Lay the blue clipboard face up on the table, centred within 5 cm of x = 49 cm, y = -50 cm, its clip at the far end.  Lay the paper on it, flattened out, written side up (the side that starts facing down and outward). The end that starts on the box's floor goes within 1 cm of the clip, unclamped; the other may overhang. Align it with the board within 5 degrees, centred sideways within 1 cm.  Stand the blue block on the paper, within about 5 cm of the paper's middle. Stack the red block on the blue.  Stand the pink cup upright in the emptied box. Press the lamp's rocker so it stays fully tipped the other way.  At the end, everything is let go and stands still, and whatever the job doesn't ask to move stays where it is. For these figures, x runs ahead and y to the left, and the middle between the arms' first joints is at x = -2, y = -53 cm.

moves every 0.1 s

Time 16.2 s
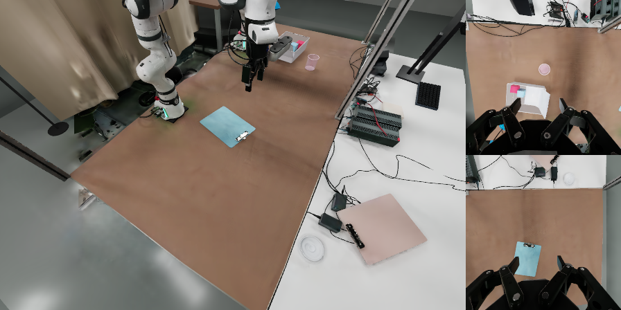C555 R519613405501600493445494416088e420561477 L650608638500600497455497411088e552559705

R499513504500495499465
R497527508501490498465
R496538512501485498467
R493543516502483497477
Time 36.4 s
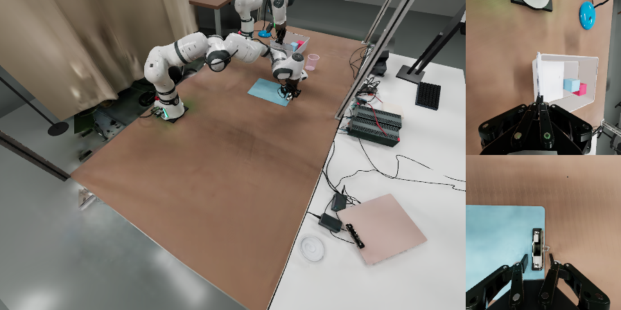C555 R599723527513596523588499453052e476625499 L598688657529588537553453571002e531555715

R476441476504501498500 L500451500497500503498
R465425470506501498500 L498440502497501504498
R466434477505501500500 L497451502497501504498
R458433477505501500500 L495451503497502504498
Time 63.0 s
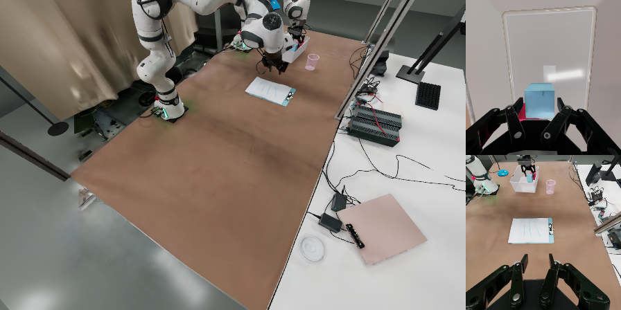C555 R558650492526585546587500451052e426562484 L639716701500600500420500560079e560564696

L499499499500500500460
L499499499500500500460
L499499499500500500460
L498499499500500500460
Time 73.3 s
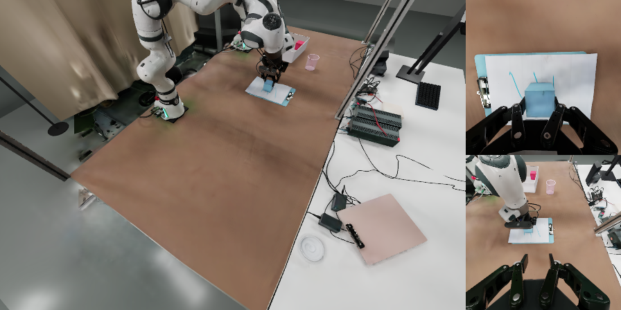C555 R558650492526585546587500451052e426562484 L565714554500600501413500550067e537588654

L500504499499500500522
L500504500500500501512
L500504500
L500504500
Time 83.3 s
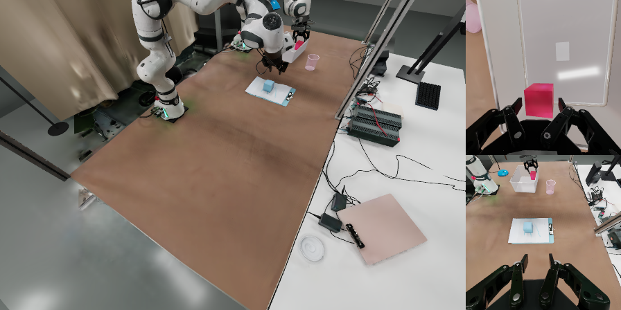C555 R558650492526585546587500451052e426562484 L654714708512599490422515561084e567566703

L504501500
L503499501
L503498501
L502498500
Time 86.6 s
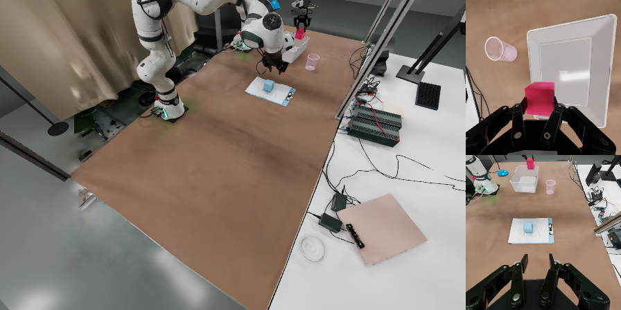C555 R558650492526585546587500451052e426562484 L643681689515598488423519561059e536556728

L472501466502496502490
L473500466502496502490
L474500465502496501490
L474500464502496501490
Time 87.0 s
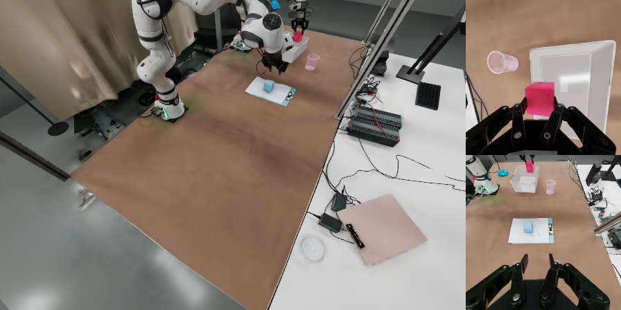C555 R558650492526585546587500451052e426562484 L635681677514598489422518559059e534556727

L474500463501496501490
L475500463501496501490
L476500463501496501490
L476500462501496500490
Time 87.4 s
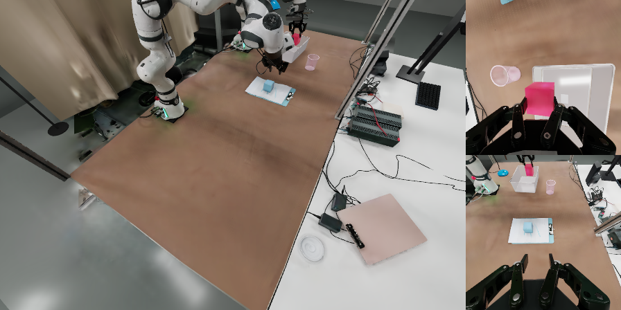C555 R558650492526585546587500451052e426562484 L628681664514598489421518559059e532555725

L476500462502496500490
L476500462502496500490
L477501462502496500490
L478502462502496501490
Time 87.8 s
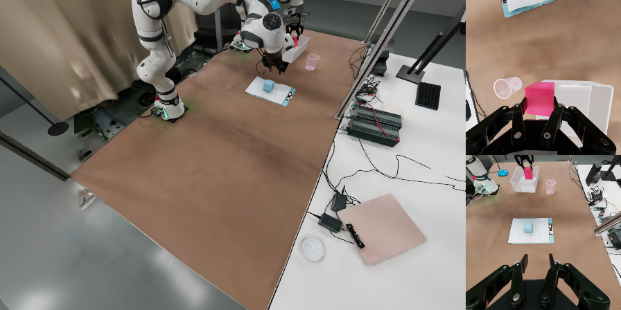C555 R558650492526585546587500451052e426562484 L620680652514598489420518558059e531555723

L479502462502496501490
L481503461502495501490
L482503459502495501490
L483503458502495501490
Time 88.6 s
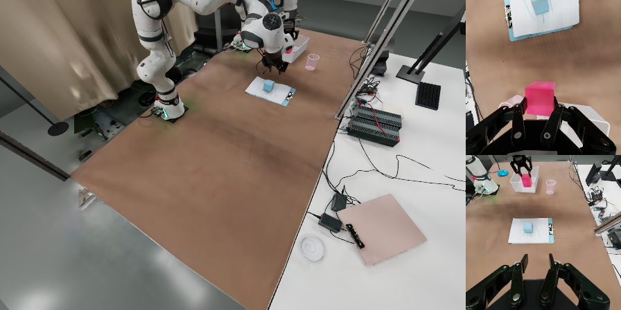C555 R558650492526585546587500451052e426562484 L605679628515598488419520555059e532555716

L484505456503496501490
L484505457504496501490
L484505458504496501490
L484505458504496501490
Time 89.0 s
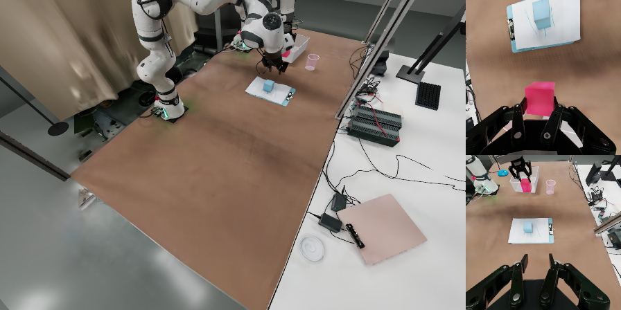C555 R558650492526585546587500451052e426562484 L598680615515598487418520554059e534556711

L485505457504496501490
L485505457504496501490
L485505457504496501490
L485506457504496500490
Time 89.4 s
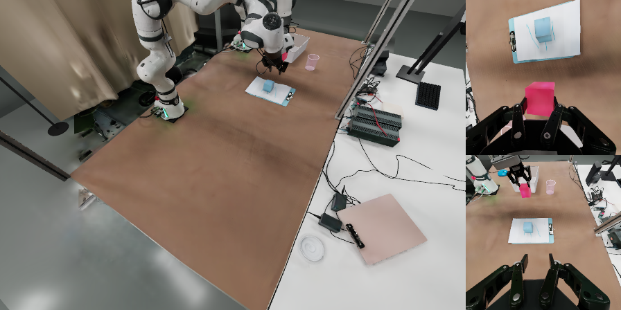C555 R558650492526585546587500451052e426562484 L590680602514598487418519554059e537557704

L485506457505496500490
L485506456505496500490
L486506455504496500490
L487506455504496499490
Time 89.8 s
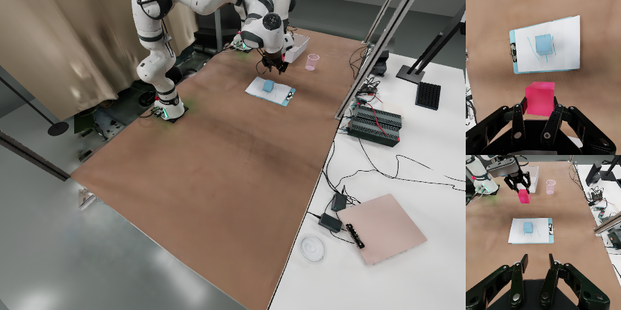C555 R558650492526585546587500451052e426562484 L583680590514598487417518553059e539559697

L487506456504496499490
L487506456504495499490
L486506455504495499490
L487506455504495499490
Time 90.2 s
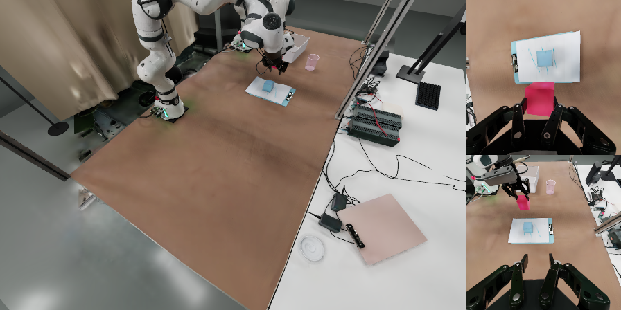C555 R558650492526585546587500451052e426562484 L576680578513598488417518552059e541562689

L487507454504496499490
L488507454504496498490
L488507454504496498490
L488508454504496498490
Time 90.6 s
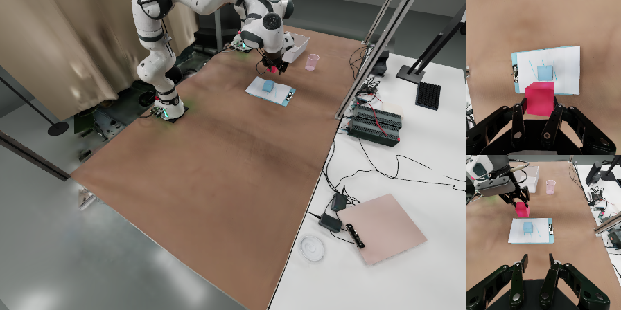C555 R558650492526585546587500451052e426562484 L570681567513598488417517552059e543565682

L489509456504495498490
L496509467504496498490
L500516475504496497490e510522471
L504521481504496497490
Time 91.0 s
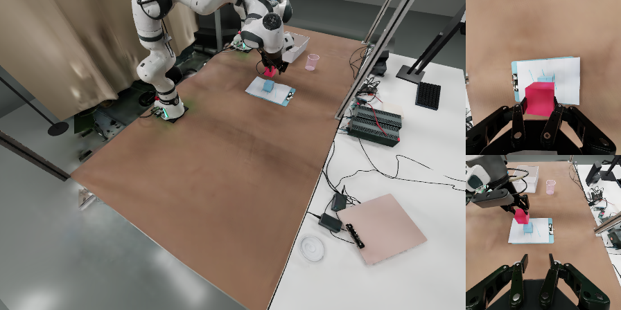C555 R558650492526585546587500451052e426562484 L564683556512599489416517552059e543570673

L505521486503496497490
L508522491503496498490
L509520494503496498490
L510518496502496498490
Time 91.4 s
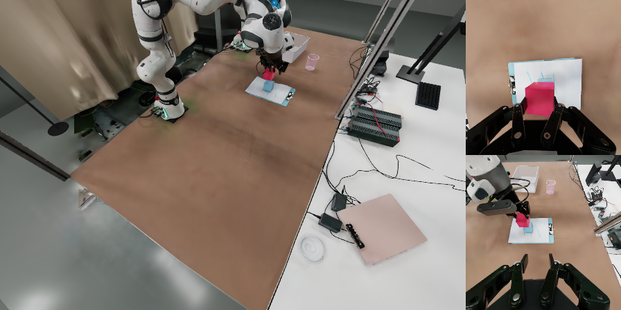C555 R558650492526585546587500451052e426562484 L563688554512599490416515552059e545573670

L510516496502496497490
L510515496501496497490
L510514495501497497490
L509514495500497497490
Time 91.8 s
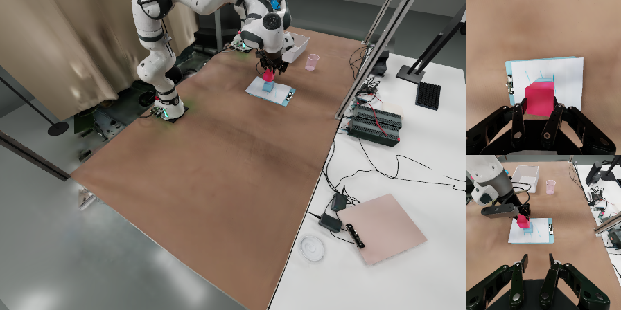C555 R558650492526585546587500451052e426562484 L563691555512599492416515552058e546575668

L509514494500497497490
L509512494500497497490
L509509494500497497490
L510506494500497497490
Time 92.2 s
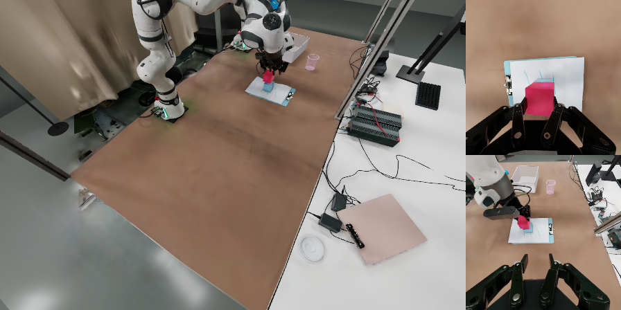C555 R558650492526585546587500451052e426562484 L563693554512599492416515552058e546576667

L510505494500497497490
L510505494500497497490
L508505496500498498490
L506504497
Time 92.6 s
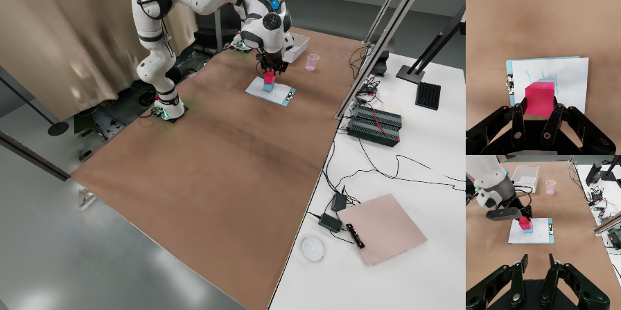C555 R558650492526585546587500451052e426562484 L565694553514599492415517550058e546577666

L503502499
hold
hold
L499498501
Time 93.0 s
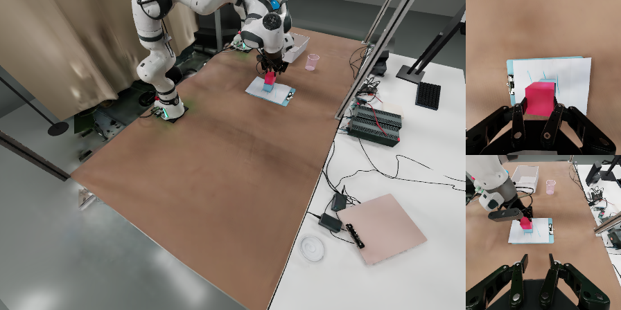C555 R558650492526585546587500451052e426562484 L565695553515599492415517549058e547577665

L499499501
L499499502
L499499502
L500499502
L500499502
L500499502
L500499502
L499502504
L498506505
L498508505
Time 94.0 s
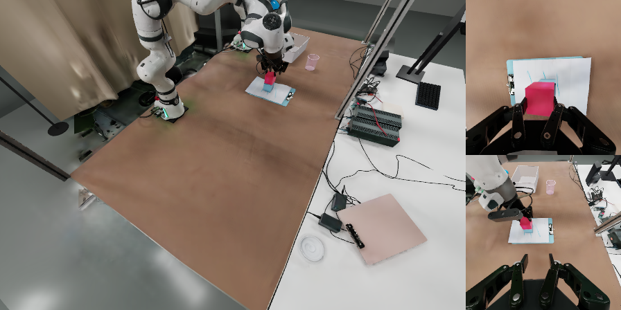C555 R558650492526585546587500451052e426562484 L565695553515599492415517550058e546577665

L498509505
L499510504
L499510502
L499508501499500500525
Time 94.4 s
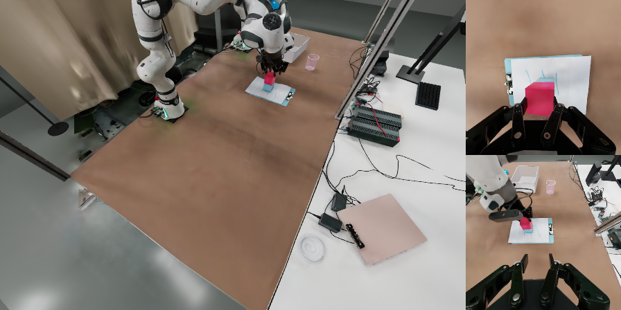C555 R558650492526585546587500451052e426562484 L565696554515599493415517550058e546577665

L499507500499500500525
L499506500498500500525
L499505499498500500519
L499505499498500500509
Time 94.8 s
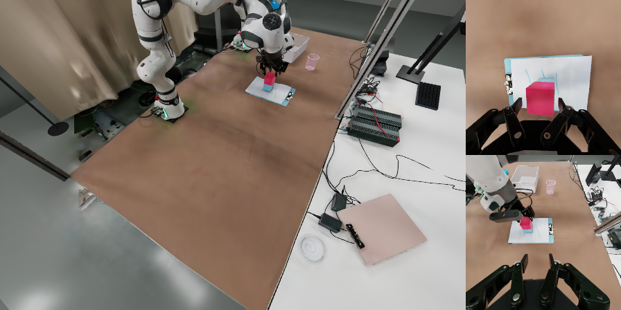C555 R558650492526585546587500451052e426562484 L565697554515599492415517550083e546578665

L499504500
L499503500
hold
hold
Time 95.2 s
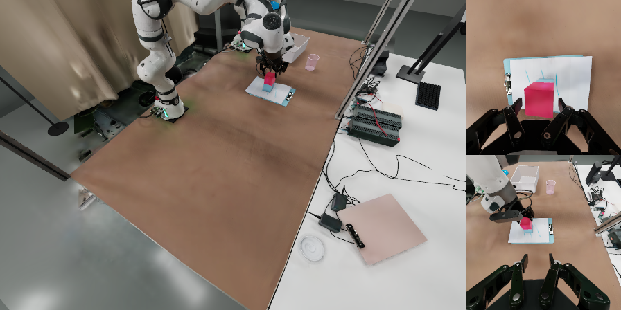C555 R558650492526585546587500451052e426562484 L565698554515598491415517549084e546577665

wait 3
L498477502
L496454503
L501444509501497501460
L505441517502494502460
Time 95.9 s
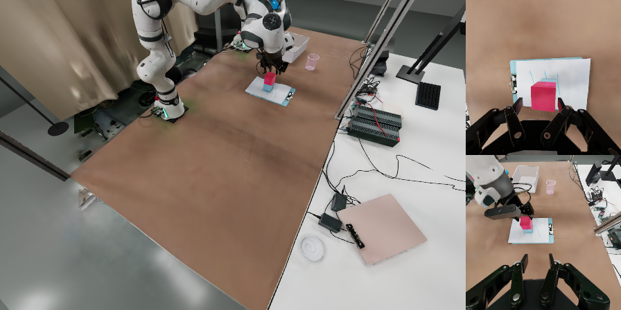C555 R558650492526585546587500451052e426562484 L565692553516598489415519549081e545575667

L515457527502490503460
L523476534502487504469
L529492540503484505480
L531500543503482505490
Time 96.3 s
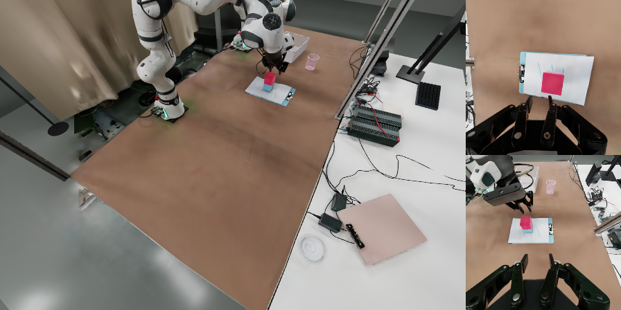C555 R558650492526585546587500451052e426562484 L574682559517598491409519537039e545570674

L530501543502482506500
L529499541501482505500
L528497540501482505500
L527496539500482505500
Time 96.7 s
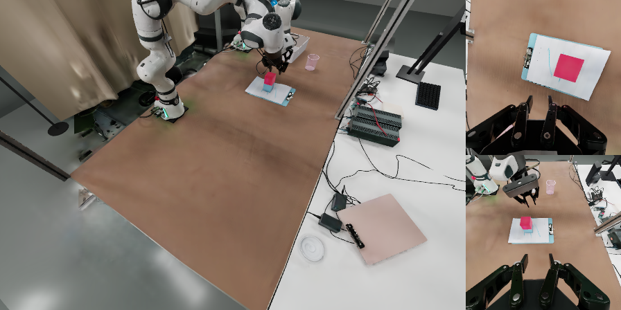C555 R558650492526585546587500451052e426562484 L586683569515599495403516520039e547568678

L527496538499482505500
L527497538499482505500
L528497537499482505500
L528497535499482505500
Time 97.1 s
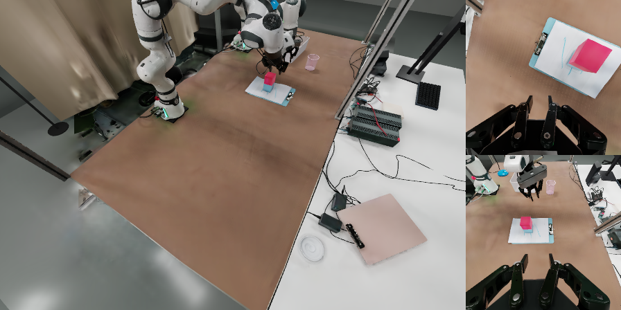C555 R558650492526585546587500451052e426562484 L597684579514599498401514502039e549567681

L527498534498482505500
L527498534498482505500
L527498533498482505500
L527497533498482505500
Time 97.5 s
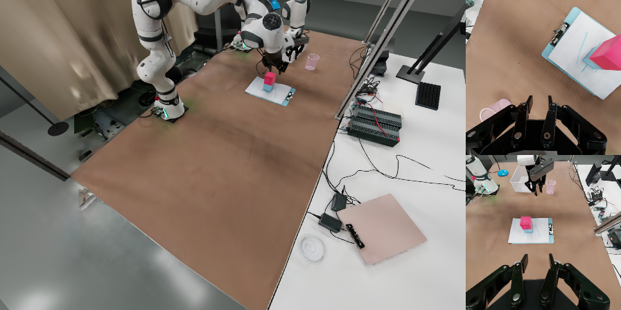C555 R558650492526585546587500451052e426562484 L609684588512599500402511484039e551566684

L527497532498482504500
L527497532498482504500
L526498531498482505500
L526498531498482505500
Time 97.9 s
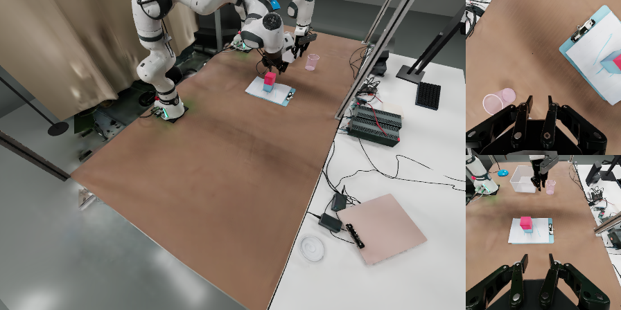C555 R558650492526585546587500451052e426562484 L620685597510599501406510466039e554566686

L526498531498482505500
L527498531498482505500
L526499531498482505500
L526499530498482505500
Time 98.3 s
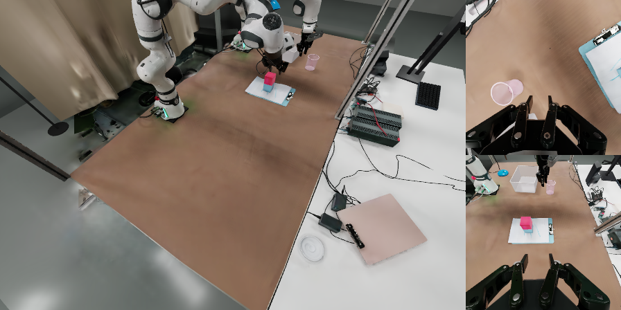C555 R558650492526585546587500451052e426562484 L632685607508600501414508450039e556566688

L527500529498483506500
L527501528499483506500
L528501527499484506500
L530502525499485506500
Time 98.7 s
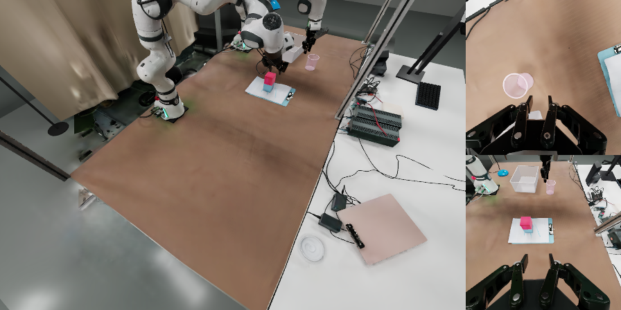C555 R558650492526585546587500451052e426562484 L642685617507600501423506436039e559566690

L531502524499487506500
L531503523499488506500
L532503523499488506500
L532504523499489506500
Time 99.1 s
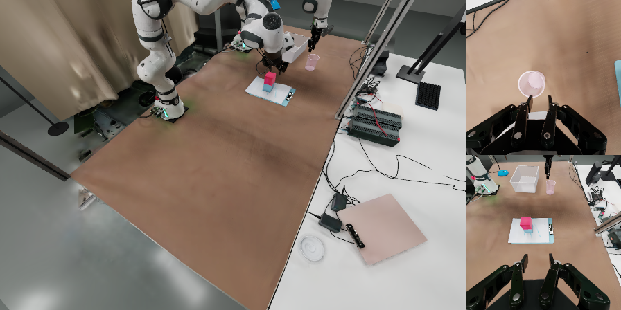C555 R558650492526585546587500451052e426562484 L653686626506600501432504427039e563568691

L532504522499490506500
L532504521499490506500
L522502513499493506500
L519504510499495505500
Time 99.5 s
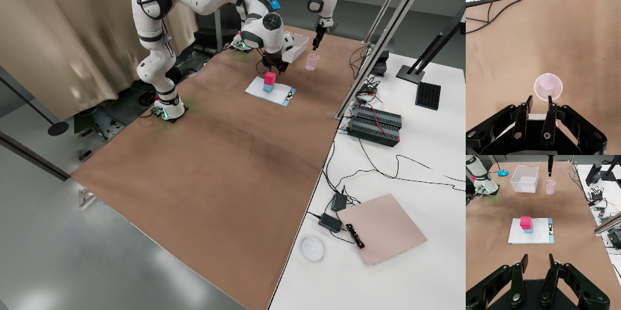C555 R558650492526585546587500451052e426562484 L663688634504600501439504421039e568570691

L516505507499496505500
L514506506499496505500
L509510503498497505500
L505512499498498505500e515510500
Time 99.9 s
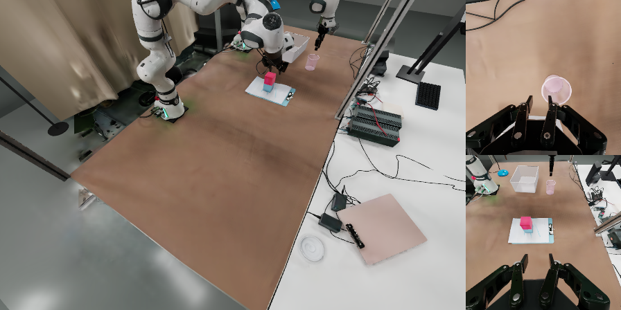C555 R558650492526585546587500451052e426562484 L667690638504600502443504418039e570572690

L501512496498499505500
L500511493498500504500
L501510493498500504500
L501509492498500503500
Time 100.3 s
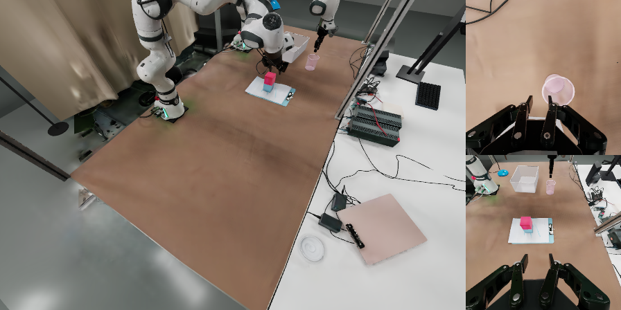C555 R558650492526585546587500451052e426562484 L667694638502600502443503418039e572573690

L502509492498500503500
L502508492498500502500
L503505492497500502500
L503503492497500502500
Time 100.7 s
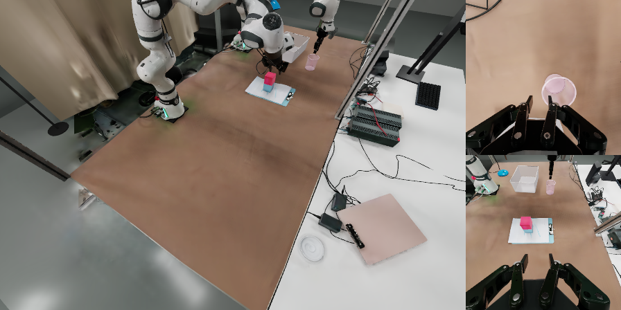C555 R558650492526585546587500451052e426562484 L667696639501600503443503418039e573574689

L503500492497500502500
L502499492497500502500
L502499491497500502500
L501500492497500502500
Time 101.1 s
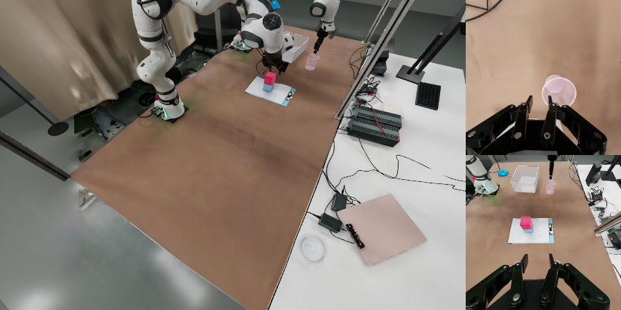C555 R558650492526585546587500451052e426562484 L668696638501600502443502418039e574575689

L501500493498500502500
L500501496
L500500498
hold
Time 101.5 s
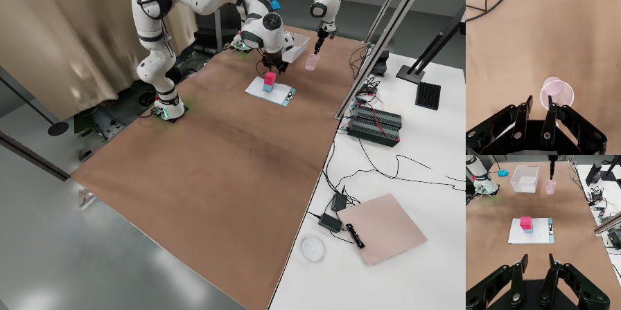C555 R558650492526585546587500451052e426562484 L668696636501600500444500417039e575575689

L498499501
L497499501
L498499501
L498499501
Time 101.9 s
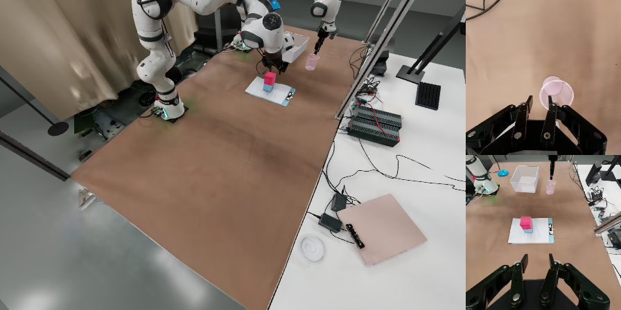C555 R558650492526585546587500451052e426562484 L668696636500600500443500418039e575576689

hold
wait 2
L499507501
L499513501
L499518501
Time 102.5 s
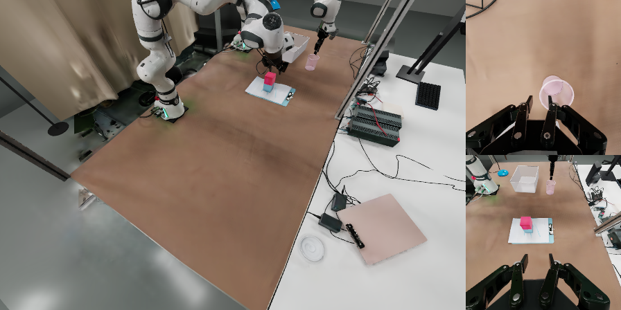C555 R558650492526585546587500451052e426562484 L668697636499600501443500418039e575576689

L500516500
L501515499
L503513498
L504512498498500497500
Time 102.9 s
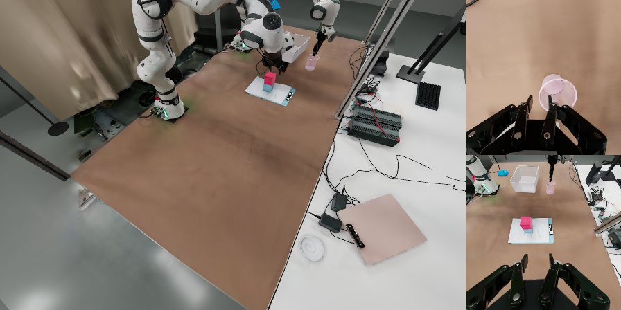C555 R558650492526585546587500451052e426562484 L666701637497600502443500418039e577577688

L505513497498500497500
L504513498498500497500
L504514498498500497500
L504511499498500497500
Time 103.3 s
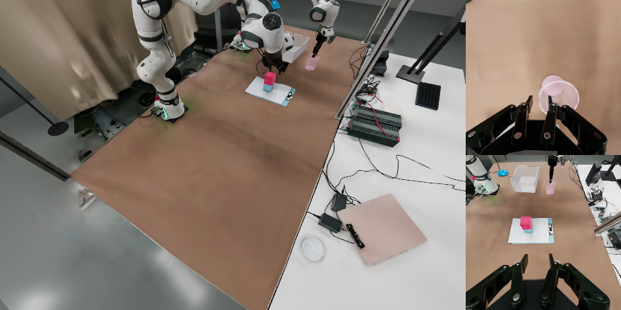C555 R558650492526585546587500451052e426562484 L667704637497600501443500418039e577578687

L503508499499500497500
L503505499499500497500
L503503498499500497500
L503503498498500497500
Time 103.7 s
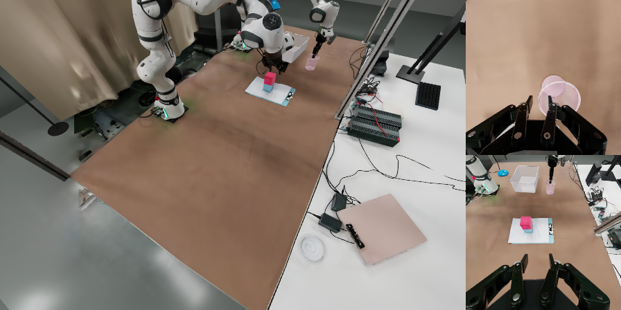C555 R558650492526585546587500451052e426562484 L667705637497600501443500418039e578579687

L503503498498500497500
L502503499
L500503501
L499502501
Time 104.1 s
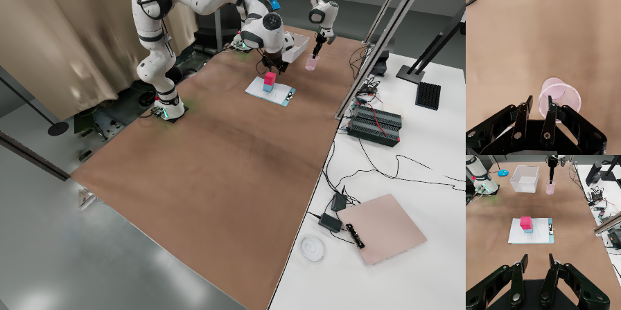C555 R558650492526585546587500451052e426562484 L668706636500600500443500418039e578579687

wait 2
L499498500
L499498500
L499498500
L499498500
L499498500
